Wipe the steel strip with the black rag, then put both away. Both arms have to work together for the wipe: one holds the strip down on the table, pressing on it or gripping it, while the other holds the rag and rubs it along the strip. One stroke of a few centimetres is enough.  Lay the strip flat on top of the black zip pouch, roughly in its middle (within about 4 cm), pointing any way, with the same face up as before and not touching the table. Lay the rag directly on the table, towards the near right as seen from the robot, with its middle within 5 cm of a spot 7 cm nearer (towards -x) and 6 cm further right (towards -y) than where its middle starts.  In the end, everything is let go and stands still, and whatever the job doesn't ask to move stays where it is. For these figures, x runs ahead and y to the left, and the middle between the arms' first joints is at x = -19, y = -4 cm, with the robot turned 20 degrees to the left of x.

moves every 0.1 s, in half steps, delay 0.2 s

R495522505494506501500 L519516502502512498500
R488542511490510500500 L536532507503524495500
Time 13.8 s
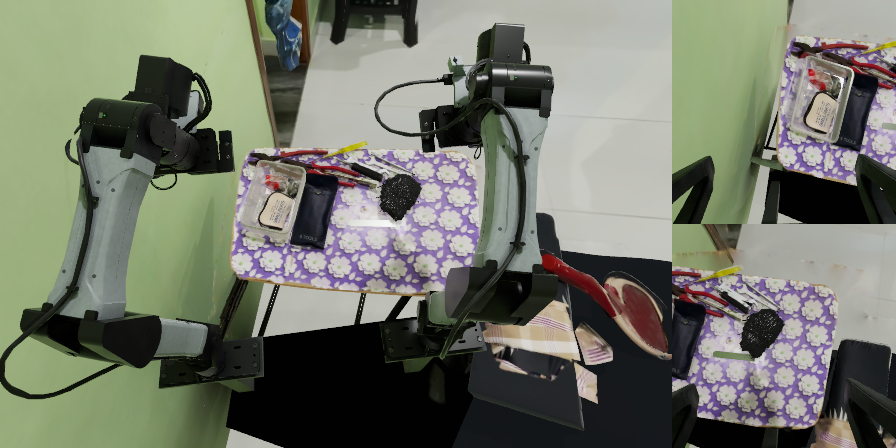C562 R549645370493589546599502511098 L438645357495588548600501509098

R482564520484518501500 L552540506507534494491
R481574524480522502500 L561536500509540492491
R484572522480524502500 L558528494509538492495
R484572522482526502500 L558526496507540493495
R482572522482528502500 L561528498507542493495
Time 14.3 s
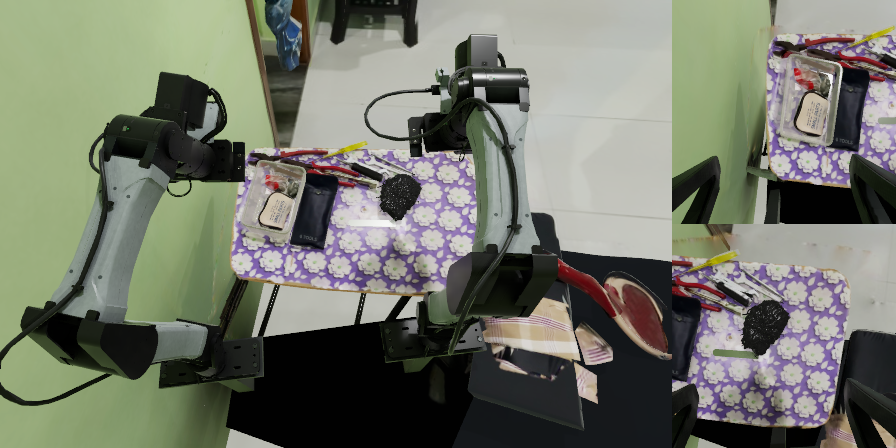C562 R545656372494593537600504506098 L444654359502587549600500496089

R482570520482528502500 L559528498507540493500
R482574522480528500500 L561530498509542492494
R480576522482528500500 L563530497509542492495
R480574522482528500500 L560528496509542492500
R482576520482528500500 L562528495509542492495
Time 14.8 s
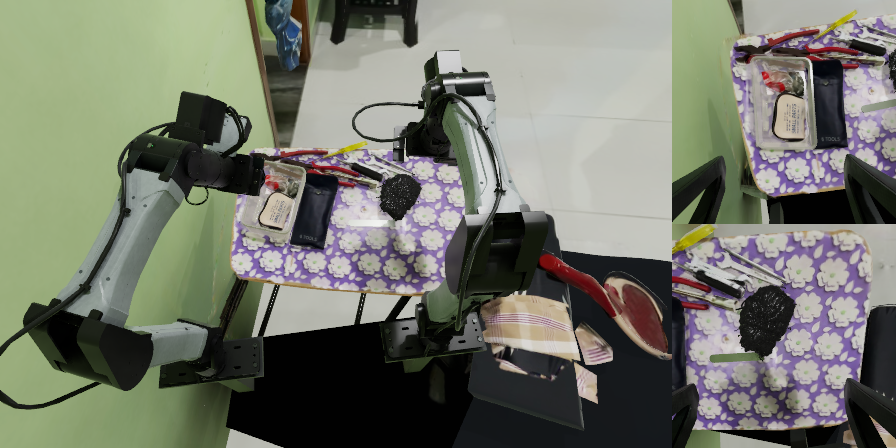C562 R541672377497597524600505492098 L453662361516585550597496475081

R480576522482528500500 L563528497509542492495
R480574521482528500500 L562526495509542492500
R480576521480528500500 L562530495509544492494
R481580518480528500500 L567538497506546491494
R483570518484524501500 L562536495505542493500
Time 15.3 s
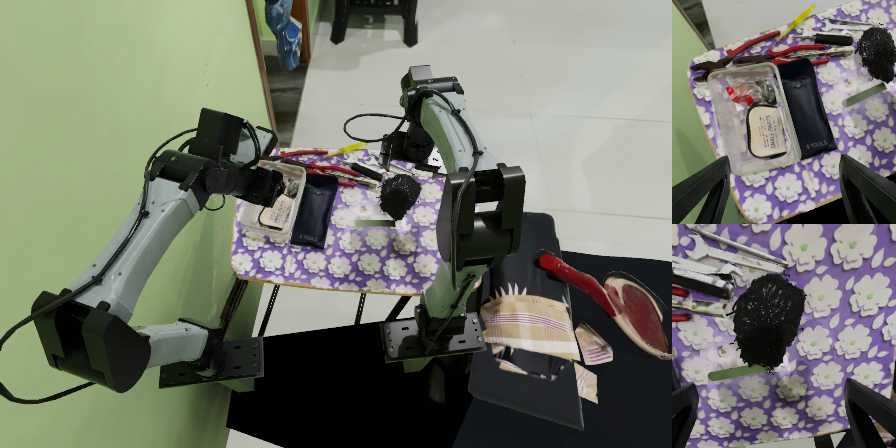C562 R537686380499599511598503478098 L462670362529582549590495457075

R486566513488520500500 L568544494505546493495
R487568509490516502500 L575546497506550491495
R488552502492512502500 L560536494505542493500
R491532498494508501500 L562540491503544493495
R492510500 L571540496508548490495
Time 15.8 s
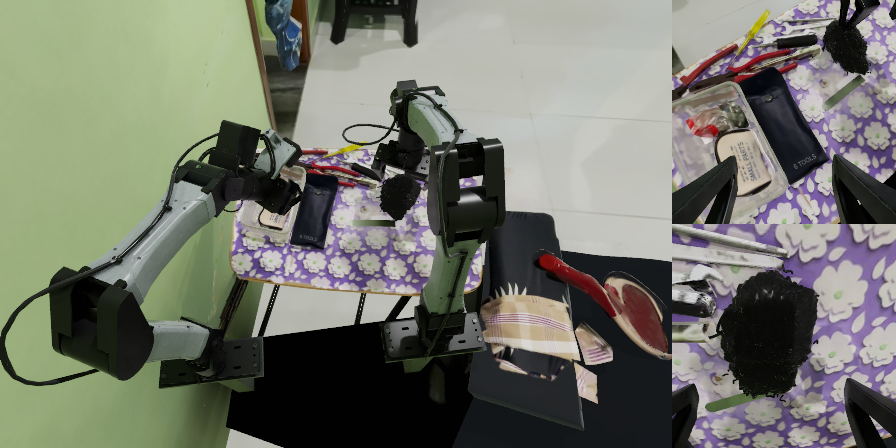C562 R535702383500600499594499465098 L473679364544578544576494435066

R493504504 L560532494506540491500
R492504502 L561540488502544491494
R492502502 L568538494506548491494
R492502502 L560532492506540491500
R492504502 L563536489506544491495
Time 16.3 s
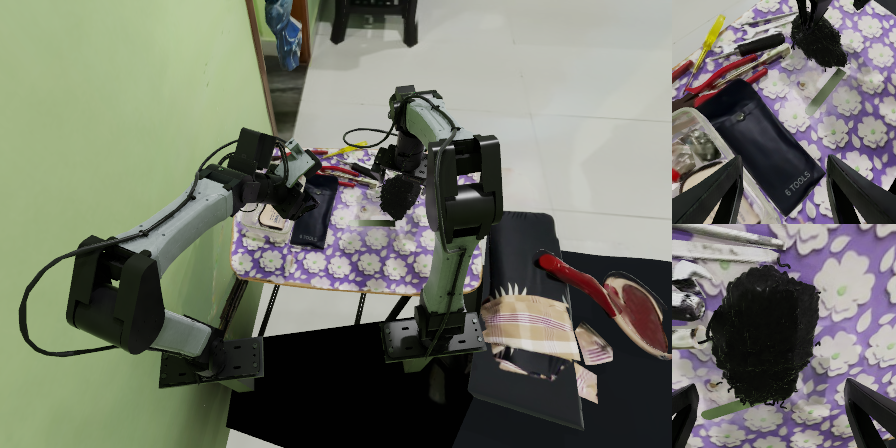C562 R535704383500600497593499463098 L482688366556575535559494420057

R492504502 L570536492508548488495
R492502502 L560530492506540491500
R492502502 L562530493508544490495
R492502502 L570520502513546485495
R492502502 L562514502510540488500
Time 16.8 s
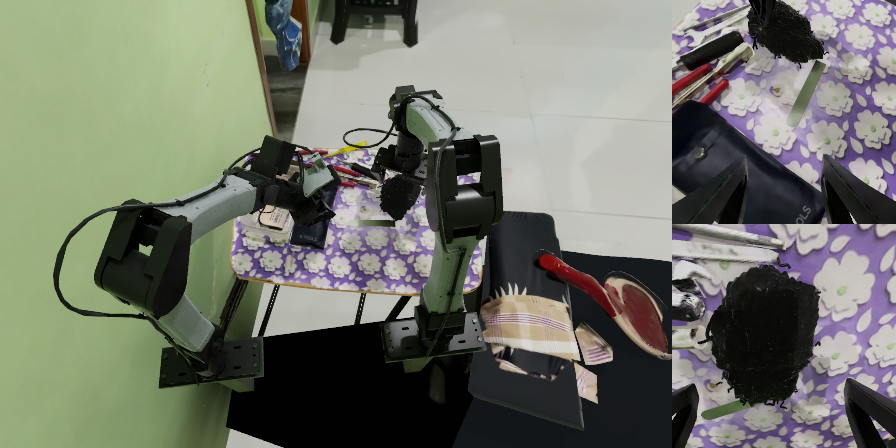C562 R535704383500600497593499463098 L491699366564574522540493409050

R492502502 L558510504511540485495
R493502504 L557500509515540485495
R496502503 L555504511515540483500
L546506505513536485500
L538500506513530485500
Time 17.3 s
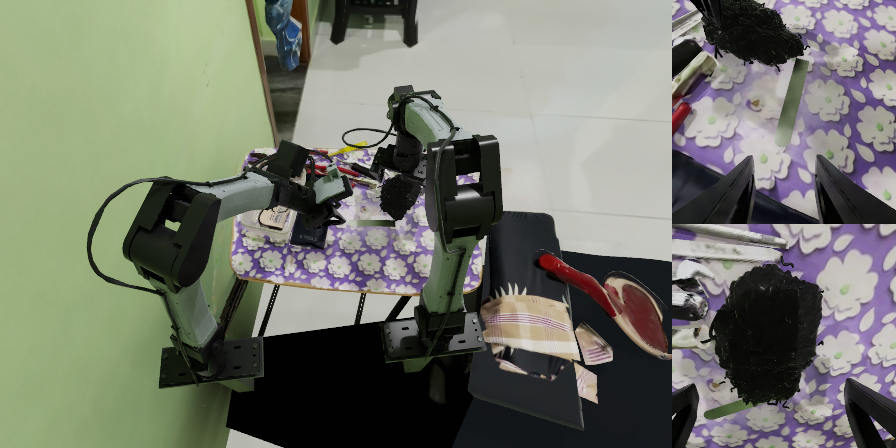C562 R534704383500600498593499463098 L498708366569572509521493402042

L534494505513526485500
L532492508511522485500
L530490508512520487500
L528490508510518488500
L526490509510518488500
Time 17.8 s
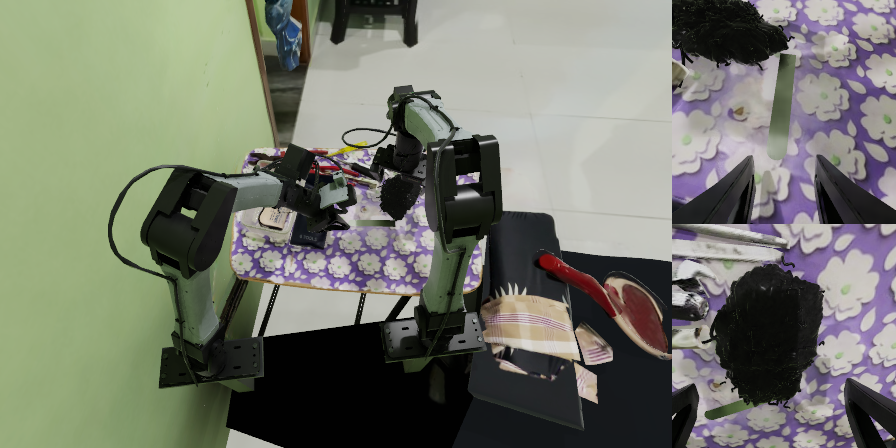C562 R534705383500600498593499462098 L501714365572569502508495400042

L527490511510518488500
L525486511508514488500
L522482510508512488500
L522478510508510488500
L520478510506508491500
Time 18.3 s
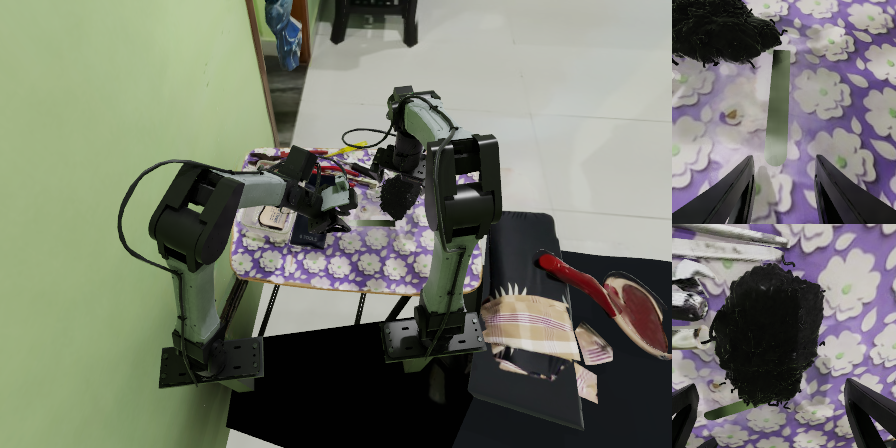C562 R534705383500600497593499462098 L502717365573569499502496400042

L520478510506508491500
L520478510506508491500
L520478510506508491500
L520480510506506491500
L520480510504506491500
L520480508504506491500
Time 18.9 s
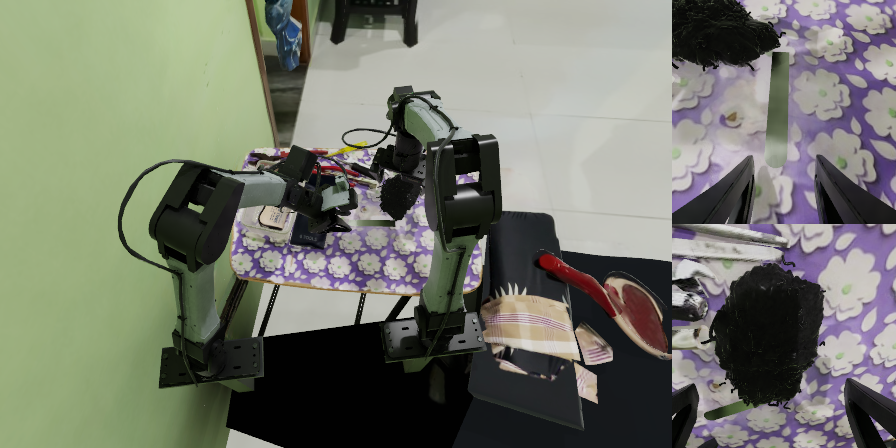C562 R534705383500600497593499462098 L502716366573568499501497400042

L520480508504506491500
L518480509504506491500
L520480508504506491500
L520480508504506491500
L518480509504506491500
L518480509504506491500
R497518507500506500500 L526492507504508491500
R498536513500512500500 L532500508504508491500
R498544509498514500500 L538506505504508491500
R499532496496512499500 L533498503502508491500
R501530485494508499500 L527494505502506491500
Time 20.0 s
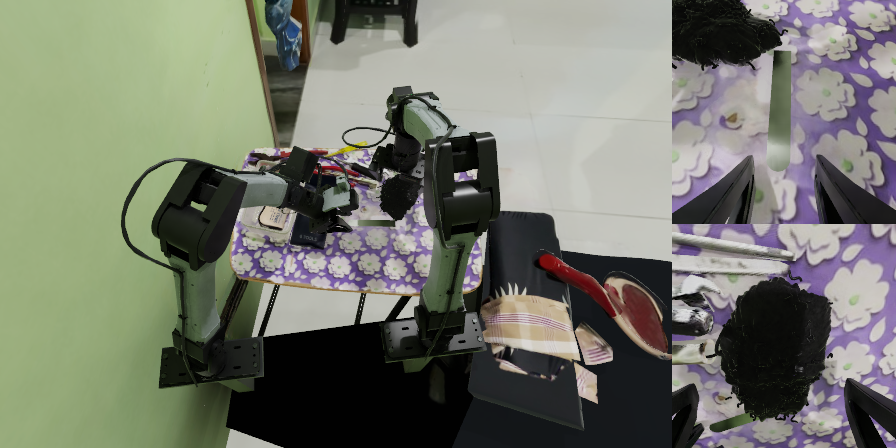C562 R534708386500600500591500460098 L503718366573568499500498400042

R503532483494504499500 L522496506502504491500
R502538481494502499500 L521498504500504492500
R504536479492500500500 L518502500499504494500
R503532477492500500500 L516504499499504494500
R502530479494500499500 L516508499499504496500
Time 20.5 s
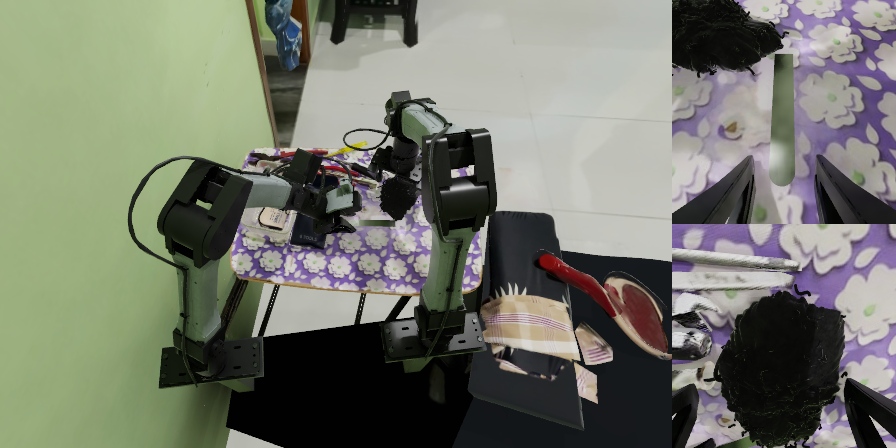C562 R533712388499600501590501456098 L505719367574567499499500400042

R504530479493500497500 L516510497
R504528479493500497500 L513512495
R504526479491500498500 L511512496
R503524475489500498500 L511512494
R503522477491500498500 L511512494
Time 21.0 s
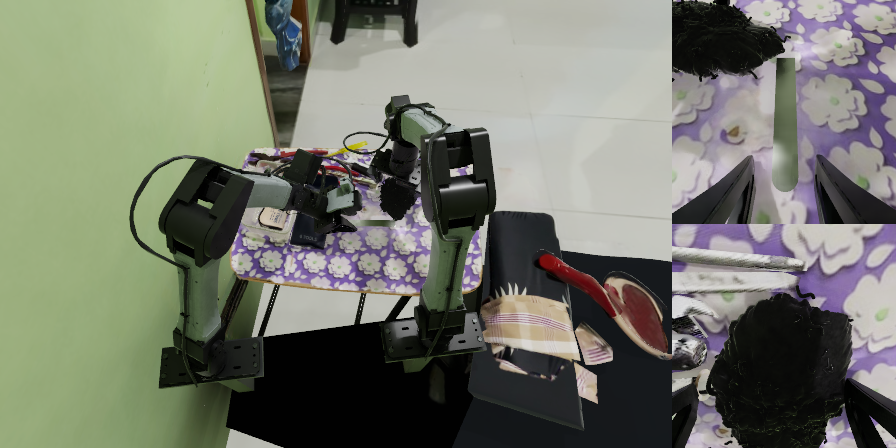C562 R533715388499600502590502456098 L506719367576565500499501400042

R503522477491500498500 L511512494
R503522475489500498500 L511512494
R503522475489500498500 L511512494
R503522475489498498500 L507512494
R503522475489498498500 L505512497
R503522475489498498500 L502510498
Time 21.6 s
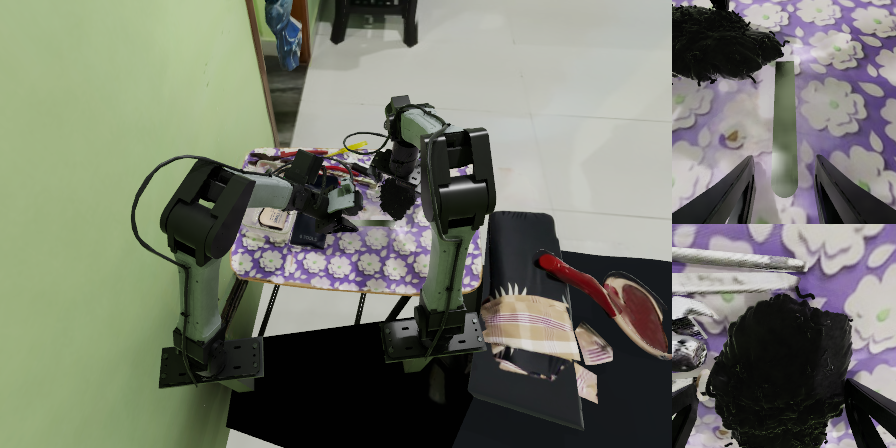C562 R533715388498600502590502456098 L507719367576565499498501400042

R503522475489498498500 L500510498
R503522475489498498500 L497512496
R503522475489498498500 L497512496
R503520477491500498500 L497510496
R503520477491500498500 L497510496
R503520477491500498500 L497512496
R503520477491498498500 L497510496
R503520477491500498500 L499510496
R505524473491500498500 L497510496
R506528468491500498500 L497510496
R507532464491498498500 L497512496
R507532464489500496500 L497510496
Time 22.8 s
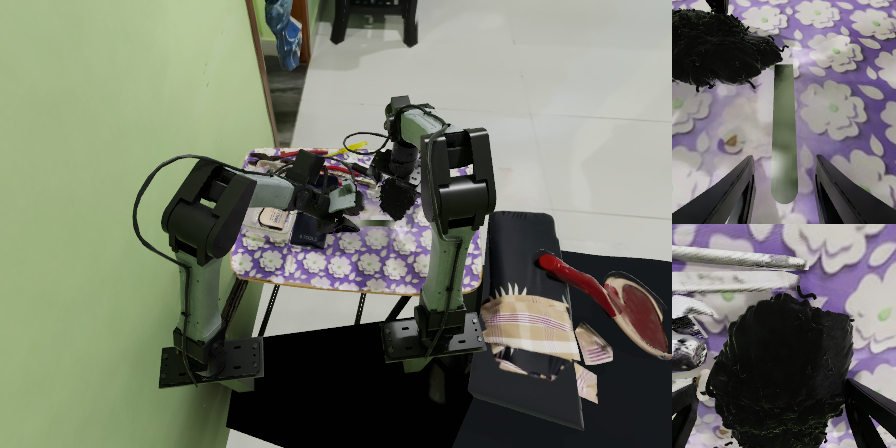C562 R533715388498600502590503456098 L507719367577564499498501400042

R510530467489500494500 L499510496
R510530469489500494500 L499510496
R512530469489500494500 L497510496
R512530469489500494500 L497510496
R512530469488500492500 L497510496
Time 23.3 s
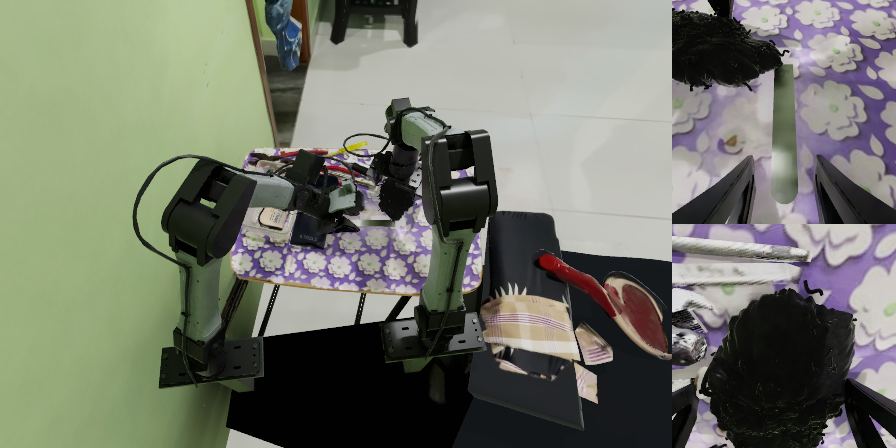C562 R532715387496600503590505456098 L507719367577564499498501400042

R512528471488500492500 L497510496
R512528469486498493500 L497510496
R512530469486500493500 L498510498
R511528473489500494500 L498510498
R511528473489498494500 L500510498
R510528471489498494500 L498510498
R512528471488500492500 L498510498
R512530471488500492500 L497510496
R500500500500500500500 L500500500500500500500
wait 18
R504508491498500498500 L500502498
R507516484495500497500 L500504498
R510520480493500495500 L498506498498500502500
R511524475493500495500 L497506496
R512528471491500494500 L498508498
R516532466489500494500 L498508498
R517536464486498493500 L498510498
R518540460486498491500 L497510496
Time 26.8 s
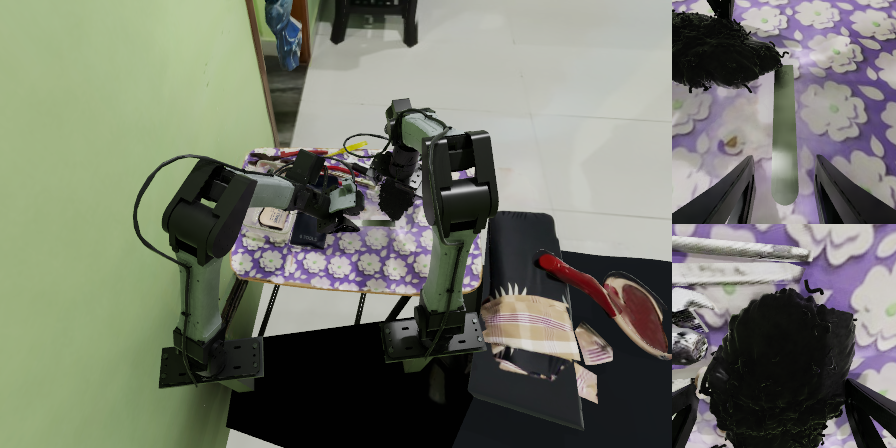C562 R532715387496600504589505456098 L508719367577564498497501400042

R519538461484500491500 L497512496
R519538461484500491500 L497512496
R517538464484500491500 L497512496
R517538464484500491500 L497512496
R519538463484498491500 L497512496
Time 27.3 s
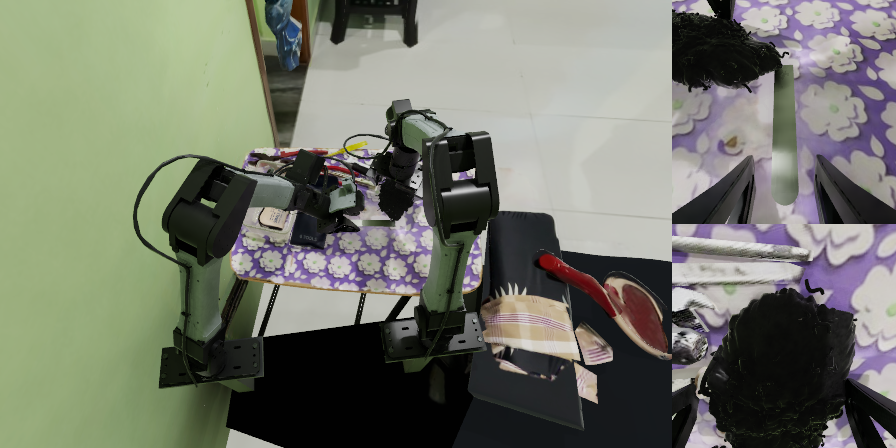C562 R532715387496600505589506456098 L508719367577564498497501400042

R519538463484498491500 L497512496
R517538464484500491500 L497512496
R519538463484500491500 L497512496
R519538463484500491500 L497512496
R517538464484498491500 L497512496
R517538464484500491500 L497512496
R519538463484500491500 L497512496
R519538463484500491500 L497512496
R517538464484498491500 L497512496
R500500500500500500500 L500500500500500500500
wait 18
R505496495491498496500
R508490490484498491500
R510490490488498492500
R514494499498498492500
R517496494501498494500
R517496492501500494500
R517496492501500494500
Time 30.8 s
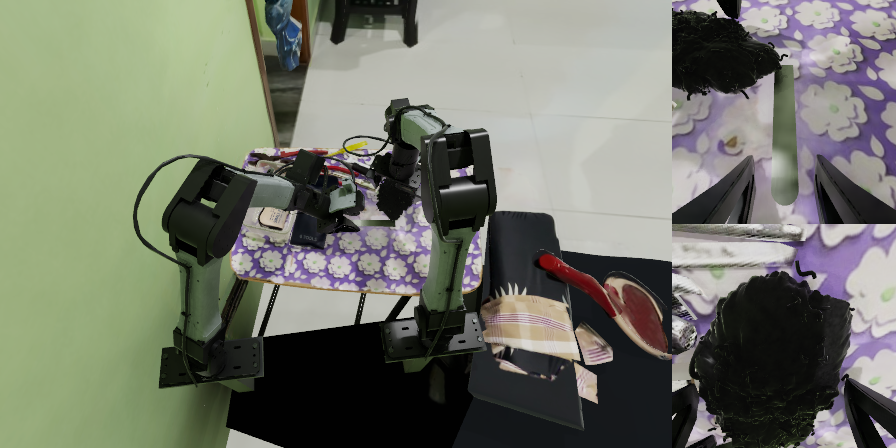C562 R532715385496600498590502456098 L508719367577564498497501400042

R517496492501498494500
R517496492501498494500
R515496493501498494500
R515496493501498494500
R515496493501498494500
R517496492501498494500
R517496492501498494500
R515496493
R513496493
R513496493
R513496493
R513496493
R511496494
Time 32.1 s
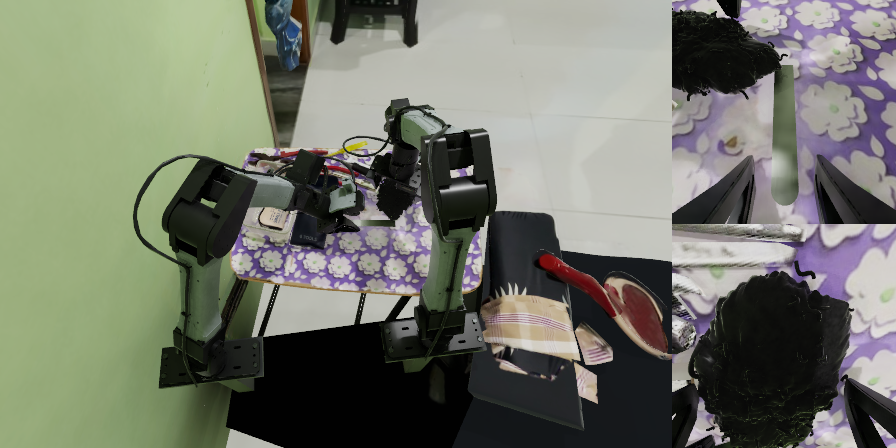C562 R532715385497600498590502456098 L508719367577564498497501400042

R509496496
R506498499
R504498499
R504498499
R504498499
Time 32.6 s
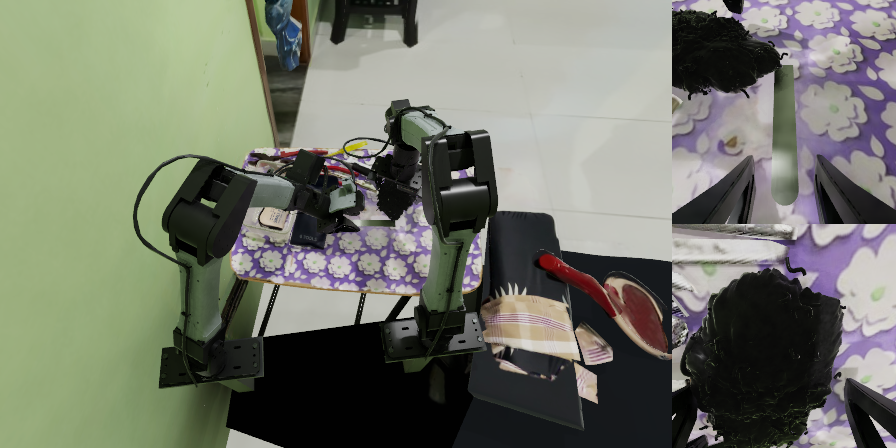C562 R533715384499600498590500457098 L508719367577564498497501400042

R504498501
R504498501
R504498501
R504498501
R504498501
R504498501
hold
R502504500
R502510500
R502512500
R502518500
R502524498
R502524498
R502522498
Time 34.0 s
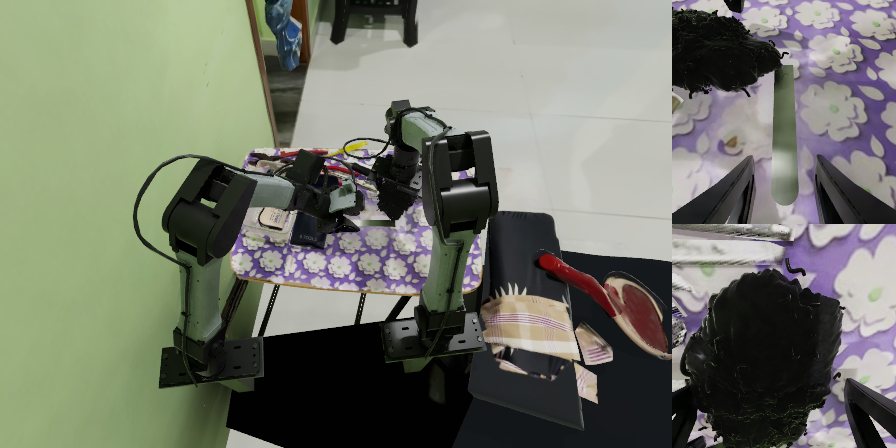C562 R534715384499600499591500458098 L508719367577564498497501400042

R501522496
R502522498
R502522498
R501522496
R501522496
R501522496
R501522496
R502522498
R502522498
R502522498
R501522496
R502504498
R500486498
R500486502
R498488509
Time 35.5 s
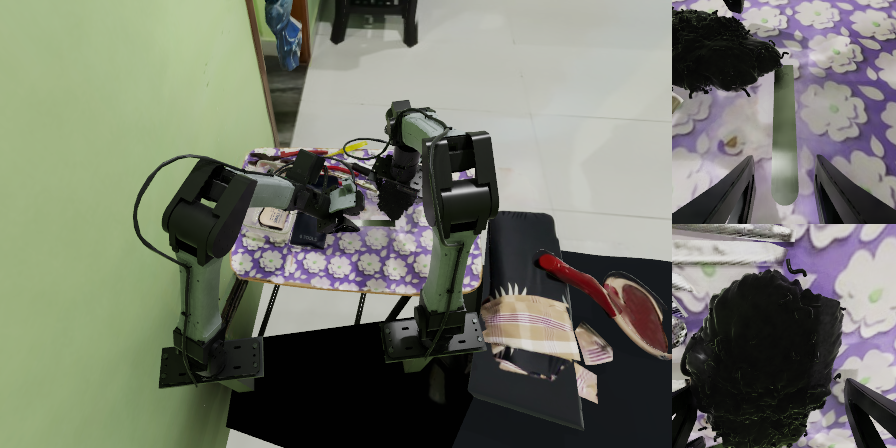C562 R534715384499600499591500458098 L508719367577564498497501400042

R493490516
R493490516
R488490521505502505500
R486490519506502507500
R484490520506502509500
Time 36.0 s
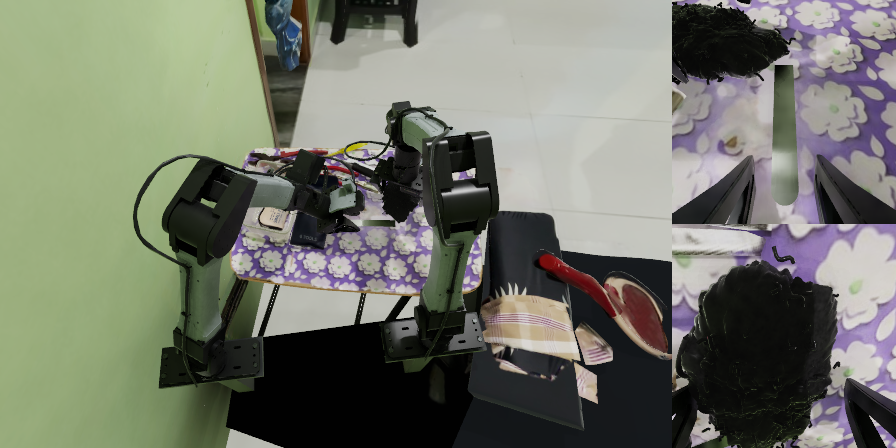C562 R536714382503600496591496458098 L508719367577564498497501400042

R482490520506502509500
R482490520506502511500
R480490521504502511500
R480490521504502511500
R480490521506502511500
R478490523506502511500
R478490521506502511500
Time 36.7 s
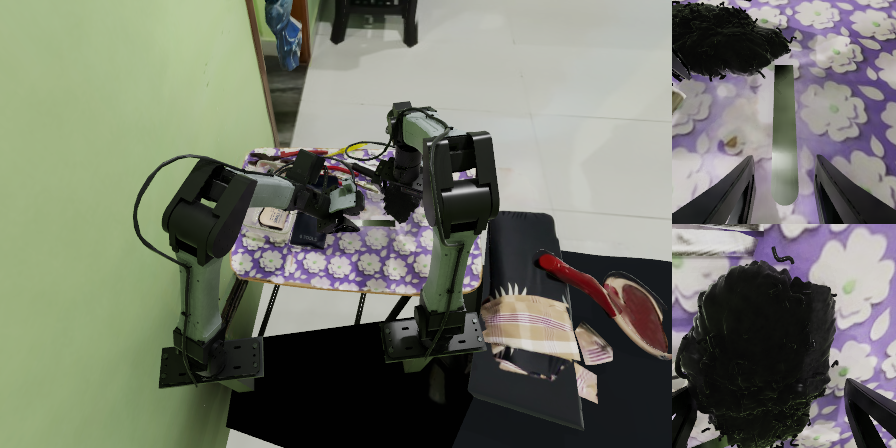C562 R536714381504600495590495457098 L508719367577564498497501400042

R478490523506502511500
R483496518506502511500
R487502515506502511500
R490506510504502511500
R491508508504500511500
R488504511506500511500
R484506513506498511500
R481506516506498511500
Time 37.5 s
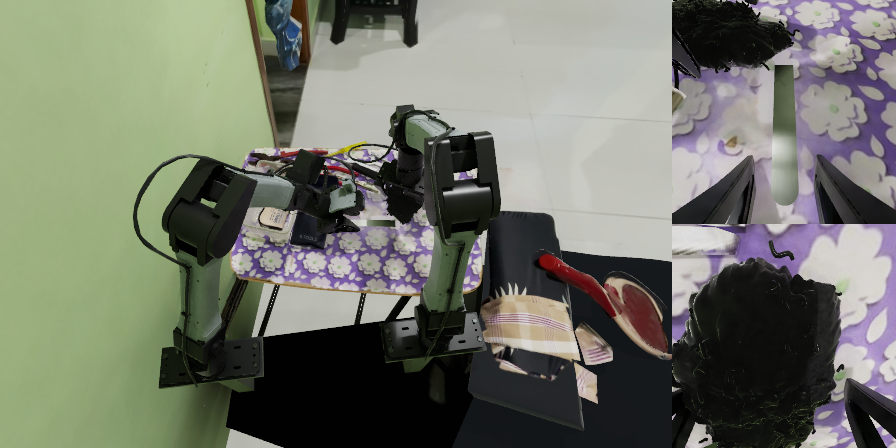C562 R538716380504600495590494456098 L508719367577564498497501400042

R479504517506498511500
R479502517504500511500
R479500515504500509500
R479500517504500509500
R479500517504500509500
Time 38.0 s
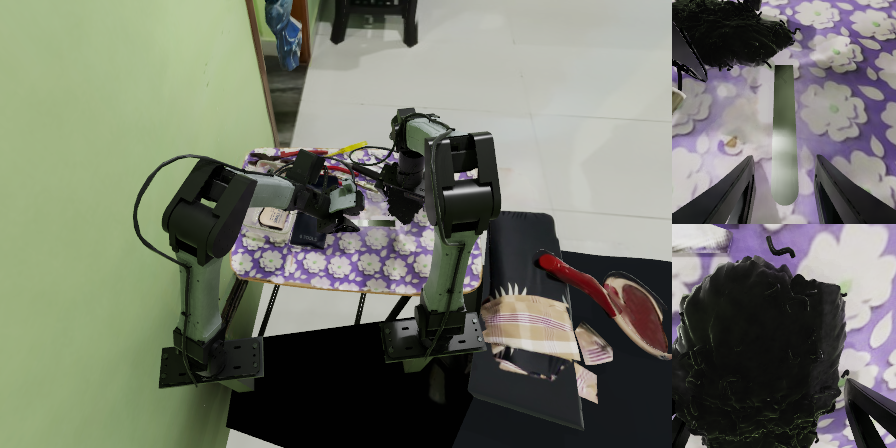C562 R539718380504600495590495456098 L508719367577564498497501400042

R479500517504500511500
R479500517504500511500
R479500517504500511500
R479500517504500511500
R479500517504500511500
R480498512502500510500
R484498510502500508500
R488496511503500505500
R490494512
R490494512
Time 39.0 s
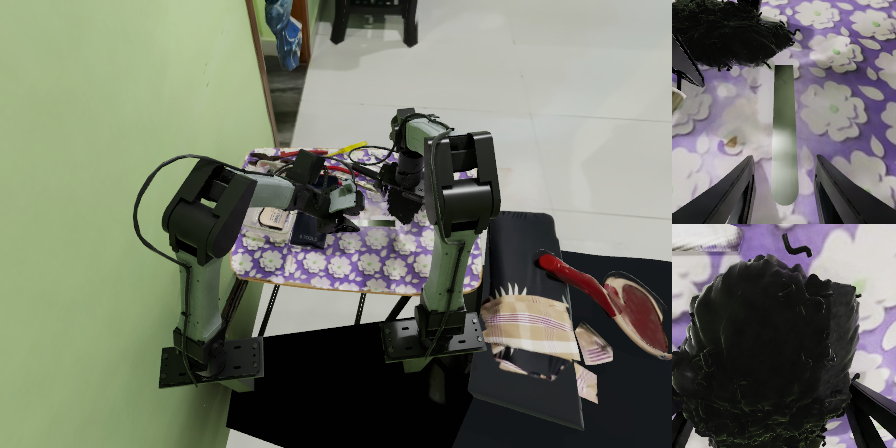C562 R537718381501600496590497456098 L508719367577564498497501400042

R492494512
R492494512
R492494512
R492494512
R492494512
R492494512
R494494511
R496494511
R498496509
R497496507
R497496507
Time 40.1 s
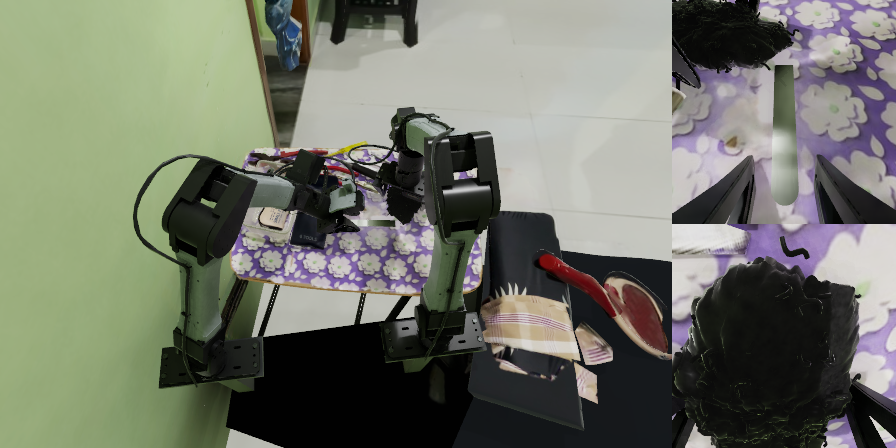C562 R537718381500600496590498456098 L508719367577564498497501400042

R499496506
R499496506
R499496506
R499496506
R499496506
R499496506
R499498504
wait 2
R500500500500500500460 L500506500500500500460
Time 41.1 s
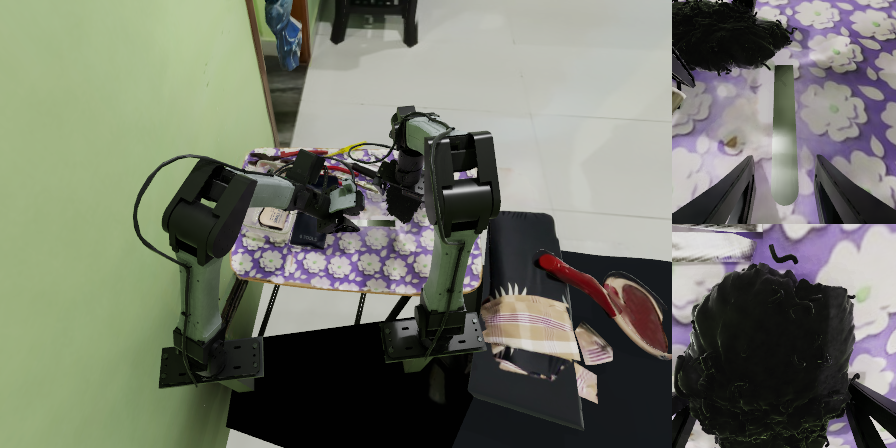C562 R537718382500600497590499456098 L508719367577564498497501400042

R502502498500500500460 L500510500500500500460
R502502498500500500460 L498510498500500500482
R502502498500500500460 L498510498498500502484
R499502496498500500460 L496510499498500502484
R499502496 L496510499498498502484
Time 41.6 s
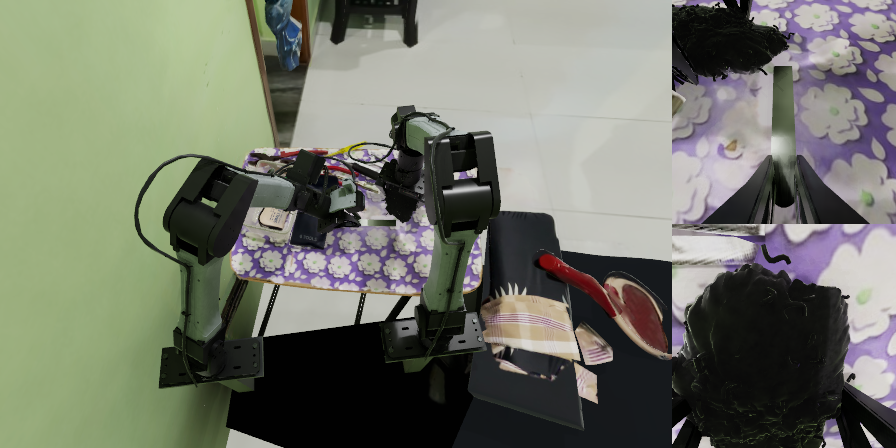C562 R537718382500600498590499456083 L508719367578563498497501400016

R499502496 L498504498
R501500496 L496502499
L496502499
hold
R499500496
hold
R499480494 L496492489500484500490
R496458493 L493484477500470500490
R479452476 L488486464496458503490
R461452461506500499490 L486488460493452504490
R459458457508500500490 L487488474492458502490
R458476437 L483488479492458500490
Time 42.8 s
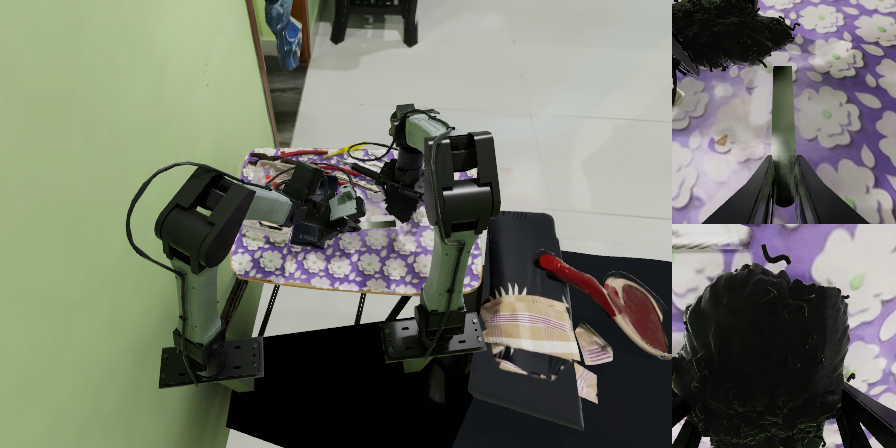C562 R535715381500600496590498456083 L508719363577563510509505400016

R462496426 L484486481494458499490
R462502426 L485488479494460499490
R469508441 L485494479494462499490
R479514455 L484500483496464499490
R486518460 L484504483496468499490
